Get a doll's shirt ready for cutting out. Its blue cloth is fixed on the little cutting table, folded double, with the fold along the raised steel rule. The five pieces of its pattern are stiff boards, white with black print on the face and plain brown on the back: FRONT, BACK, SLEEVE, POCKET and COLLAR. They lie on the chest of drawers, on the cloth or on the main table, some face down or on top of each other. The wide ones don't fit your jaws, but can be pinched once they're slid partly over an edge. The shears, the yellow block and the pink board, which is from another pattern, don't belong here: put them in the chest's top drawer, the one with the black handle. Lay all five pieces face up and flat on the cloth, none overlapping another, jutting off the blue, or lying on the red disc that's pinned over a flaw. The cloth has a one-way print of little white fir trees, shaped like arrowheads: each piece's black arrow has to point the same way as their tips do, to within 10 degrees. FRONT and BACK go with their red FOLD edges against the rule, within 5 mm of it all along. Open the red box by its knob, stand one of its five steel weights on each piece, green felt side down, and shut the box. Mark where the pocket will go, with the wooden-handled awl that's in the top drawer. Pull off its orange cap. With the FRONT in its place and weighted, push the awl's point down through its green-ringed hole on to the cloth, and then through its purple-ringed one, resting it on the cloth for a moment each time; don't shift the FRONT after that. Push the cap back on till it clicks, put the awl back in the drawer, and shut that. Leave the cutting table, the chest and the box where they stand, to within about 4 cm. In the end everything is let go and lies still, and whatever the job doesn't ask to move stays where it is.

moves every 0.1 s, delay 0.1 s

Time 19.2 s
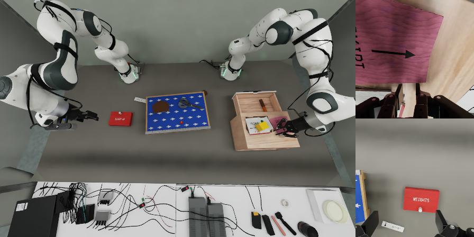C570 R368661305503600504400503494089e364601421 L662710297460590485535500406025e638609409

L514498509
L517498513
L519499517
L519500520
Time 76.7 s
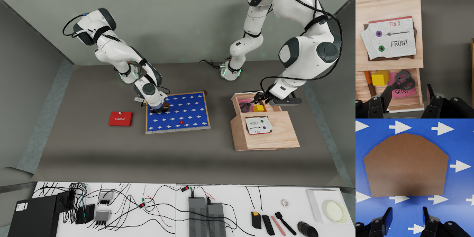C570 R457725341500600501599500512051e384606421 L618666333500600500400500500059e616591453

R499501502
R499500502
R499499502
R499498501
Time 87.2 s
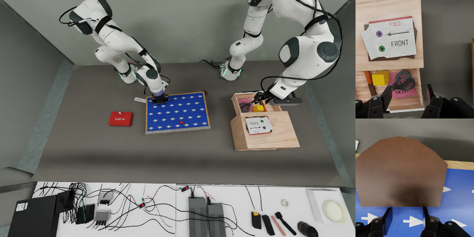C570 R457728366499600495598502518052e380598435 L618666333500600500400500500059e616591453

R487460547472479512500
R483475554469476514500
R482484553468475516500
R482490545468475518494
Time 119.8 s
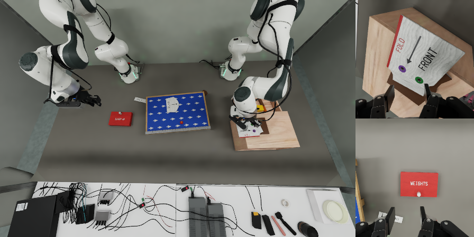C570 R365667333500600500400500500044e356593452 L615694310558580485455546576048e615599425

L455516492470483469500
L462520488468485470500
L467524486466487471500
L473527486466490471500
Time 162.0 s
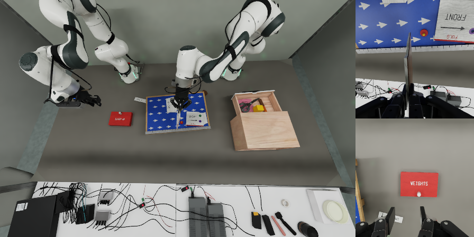C570 R365667333500600500400500500044e356593452 L493675323483585450598519498006e602603422

L411535504513499543495
L424543502514499544495
L446553500513499536495
L462559496510499527495
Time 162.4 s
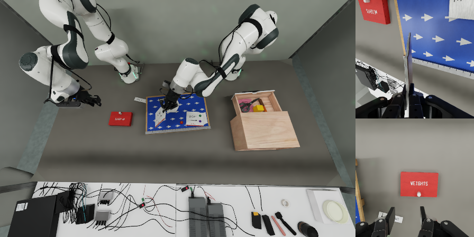C570 R365667333500600500400500500044e356593452 L468684326447574458581559501006e599611411

L477556494507499515495
L483549495504499507495
L487533495502499502495e480520492
L489519493
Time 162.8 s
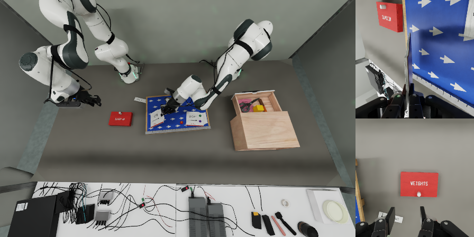C570 R365667333500600500400500500044e356593452 L463701327434567464570572506006e596620403

L490507491
L491501490
L492500490500497501495
L492500489500497501495
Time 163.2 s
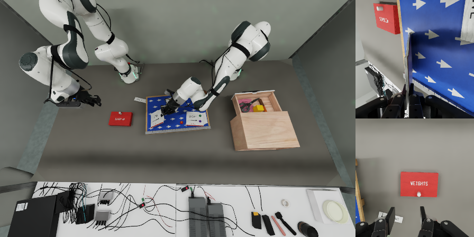C570 R365667333500600500400500500044e356593452 L462705328434566464570572504006e593621403

L492500490501497501495
L492500491
L493500492
L495503493
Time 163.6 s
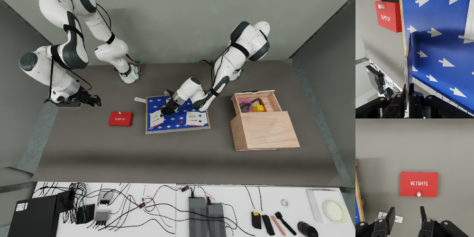C570 R365667333500600500400500500044e356593452 L461704327434565463569572505006e592622403

L496504495
L497505497
L498504498
L500502500
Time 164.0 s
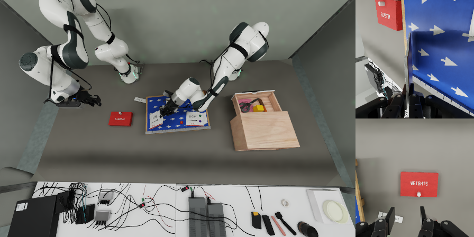C570 R365667333500600500400500500044e356593452 L460704325435566463569572507006e591622403

hold
L501498501
L501498502
L501498502
L501498502
L501498502
L501498502
L501498501
L501499501
L502499501
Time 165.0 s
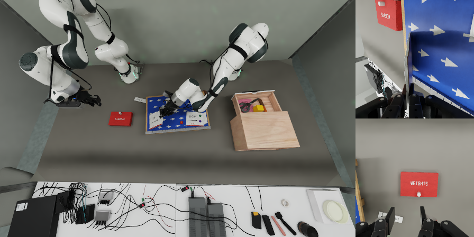C570 R365667333500600500400500500044e356593452 L460705325434566463569572507006e591623402

L502499500
L502499500
L502499500
L502499500500500499514
L502499500500500499511
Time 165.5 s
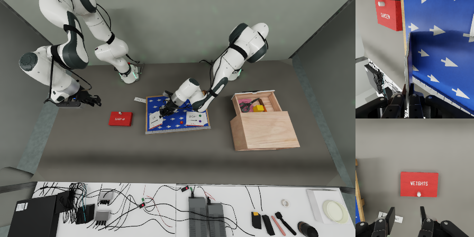C570 R365667333500600500400500500044e356593452 L460705325434566463569572507006e591623402

L502499500500500499511
L502501501
L502502501
L501502501
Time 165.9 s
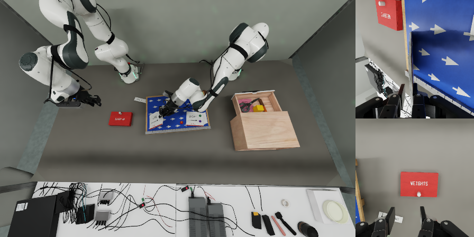C570 R365667333500600500400500500044e356593452 L460704325434566463569572506017e591623402

L501502501
L501502502
L501501501
hold
L503502502500500500516
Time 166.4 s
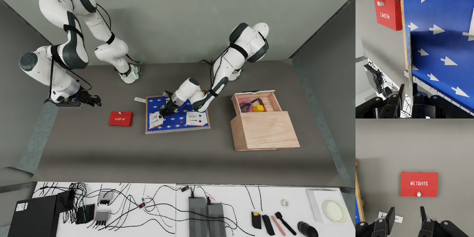C570 R365667333500600500400500500044e356593452 L460704325435566463569572507017e591623402

L505503502500500500516
L508507502500500500526
L511511501500500501513
L515515501499500501511
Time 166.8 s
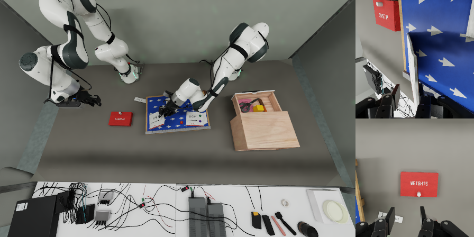C570 R365667333500600500400500500044e356593452 L461706325435567464570571507039e592623402

L518519500
L519521501
L517522502
L514522503
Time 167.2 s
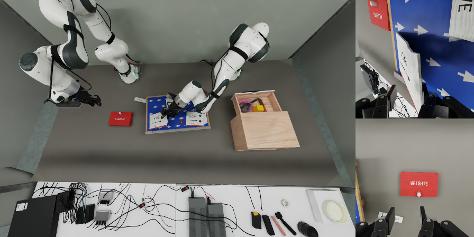C570 R365667333500600500400500500044e356593452 L466712325435567464570571508044e592623402

L511522504
L509522504
L507523504
L507516504
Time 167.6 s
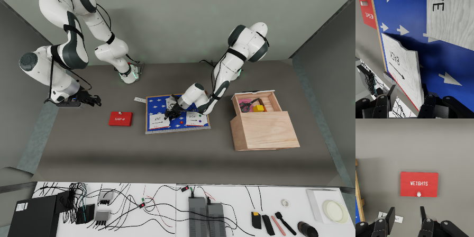C570 R365667333500600500400500500044e356593452 L471719325436567463571571506044e591624402

L507510504
L510505503
L514502503
L515501503
